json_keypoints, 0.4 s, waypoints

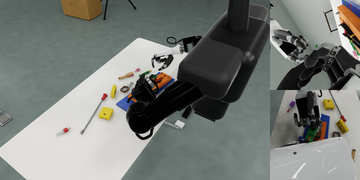R 340 -67 167, 13 71 -69, 97 5 24, 26, tips -36 123 221, -31 165 205, -40 120 158, -60 125 150, -80 130 142. L 341 -28 138, 28 -95 12, 40 0 -91, 11, tips 36 131 220, 33 159 206, 41 123 159, 61 128 151, 82 134 144. Camera -118 796 841, 43 -62 -65, -82 -57 0
{"right": {"points": [323.8, -151.6, 250.0, 317.3, -67.9, 161.2, 362.3, -65.6, 172.1], "thumb": [-36.4, 122.7, 220.7], "index": [-30.5, 164.9, 204.5], "middle": [-39.5, 119.9, 158.5], "ring": [-60.1, 124.9, 150.0], "little": [-80.2, 130.0, 142.1]}, "left": {"points": [307.1, 86.2, 123.5, 347.5, -27.8, 124.2, 335.0, -27.9, 152.4], "thumb": [36.3, 130.8, 219.8], "index": [32.6, 159.1, 206.4], "middle": [40.9, 122.6, 159.0], "ring": [61.3, 127.7, 150.9], "little": [81.7, 134.4, 144.4]}}

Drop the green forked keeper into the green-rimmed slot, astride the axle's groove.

{"right": {"points": [323.7, -151.6, 249.7, 314.0, -67.9, 160.2, 365.6, -65.4, 172.7], "thumb": [-36.4, 123.0, 220.6], "index": [-30.6, 164.5, 204.5]}, "left": {"points": [368.2, 62.5, 133.1, 363.3, -52.8, 98.8, 347.7, -54.1, 111.2], "thumb": [36.3, 130.6, 219.9]}}
